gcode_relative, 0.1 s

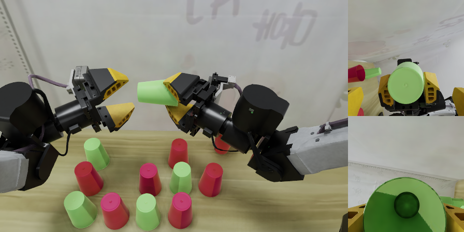R 277 37 250, 64 76 9, 17 -2 -99, 59. L 275 131 250, 46 -88 11, -23 0 97, 87. Camera -84 56 544, 70 -6 -71, -6 -100 2

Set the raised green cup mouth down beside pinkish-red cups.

T1 G91 G1 X0.1 Y0.1 Z-0.3 A0.0 B0.0 C0.0 S46.8
T2 G91 G1 X0.1 Y-1.4 Z-0.3 A0.0 B0.0 C0.0 S88.4
